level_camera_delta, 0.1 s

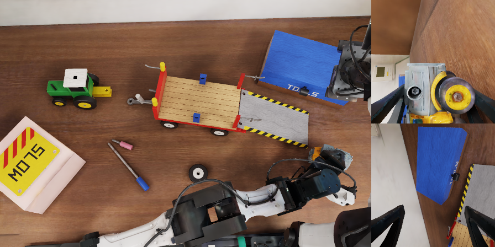R 360 627 379, 12 82 56, -14 57 -81, 80. L 416 843 210, 74 38 55, -17 91 -38, 72. Camera 898, 0 93 36, 100 0 0

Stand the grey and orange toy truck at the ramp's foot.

R500500500500500500499 L500500500500500500498
